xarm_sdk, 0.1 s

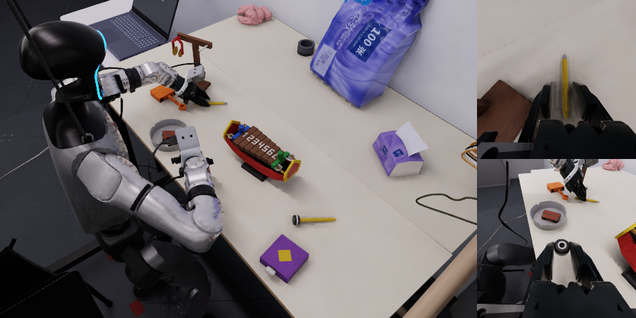R 222 32 73, 20 85 -49, 98 -21 4, 24. L 385 267 13, 68 -34 -65, -44 -90 1, 32. Camera -8 -657 851, 32 58 -75, 88 -48 0
right.set_servo_cartesian([221.6, 31.8, 73.5, 175.0, -60.4, 82.5])
right.set_gripper_position(247)
left.set_servo_cartesian([384.6, 266.9, 13.3, 179.1, -49.4, -25.4])
left.set_gripper_position(324)

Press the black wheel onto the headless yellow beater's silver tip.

right.set_servo_cartesian([250.5, 9.1, 127.8, 145.5, -53.6, 102.4])
right.set_gripper_position(138)
left.set_servo_cartesian([383.4, 261.9, 13.7, 178.3, -49.5, -25.9])
left.set_gripper_position(0)
